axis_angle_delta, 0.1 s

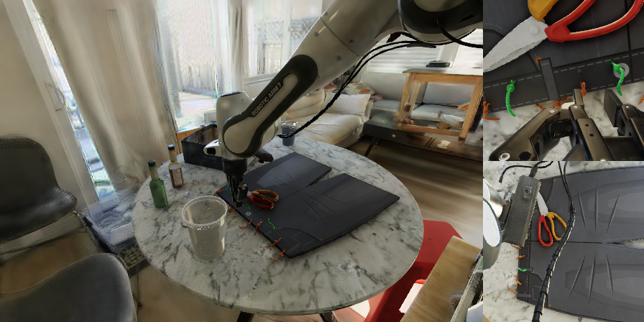R 626 157 50, -2 0 -100, -97 26 1, 28. Camera 112 516 515, 72 -53 -45, -61 -79 -3

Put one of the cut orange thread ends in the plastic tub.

position: 0.7 0.3 -1.4; rotation: 0.08 -0.44 -0.90 1.7; gripper: 2.8
